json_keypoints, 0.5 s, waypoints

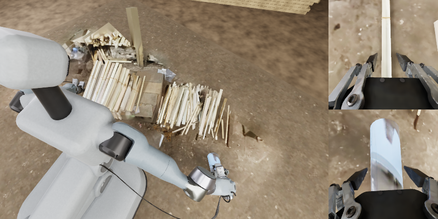R 251 -691 41, 47 7 -88, 50 -84 20, 101. L 464 643 14, 52 21 -83, 34 -94 -3, 53. Camera -112 -439 1290, 46 21 -86, 41 -91 0
{"right": {"points": [194.3, -698.8, 146.2, 220.7, -640.0, 28.3, 281.1, -741.6, 53.1]}, "left": {"points": [401.8, 617.2, 113.2, 476.7, 608.6, 13.0, 452.0, 677.2, 15.2]}}

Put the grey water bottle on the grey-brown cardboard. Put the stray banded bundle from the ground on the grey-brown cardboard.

{"right": {"points": [195.9, -699.7, 144.2, 237.1, -666.0, 32.4, 268.1, -717.3, 45.2]}, "left": {"points": [401.8, 618.9, 110.8, 467.0, 635.5, 11.0, 460.3, 654.3, 11.7]}}
